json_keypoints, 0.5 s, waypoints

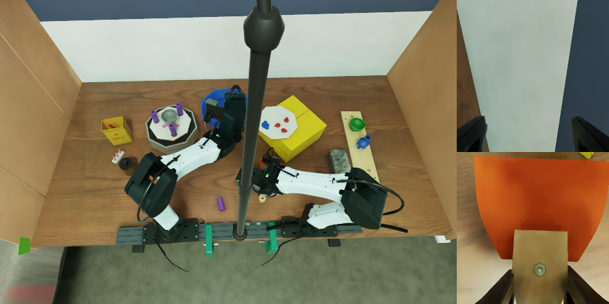R 175 -113 76, 46 -14 -88, -33 -94 -2, 32. L 409 2 289, 98 -11 -16, 16 -2 99, 61. Camera -189 46 992, 47 -1 -88, -4 -100 0
{"right": {"points": [120.0, -96.6, 182.0, 183.4, -88.7, 77.1, 166.2, -137.6, 75.9]}, "left": {"points": [291.3, 14.4, 307.9, 415.6, 1.1, 328.8, 402.5, 2.4, 248.4]}}

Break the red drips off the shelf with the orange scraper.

{"right": {"points": [110.2, -140.0, 291.5, 158.2, -133.6, 181.3, 156.6, -153.7, 181.2]}, "left": {"points": [241.0, -13.3, 356.0, 360.4, -41.9, 382.8, 353.7, -42.5, 308.7]}}
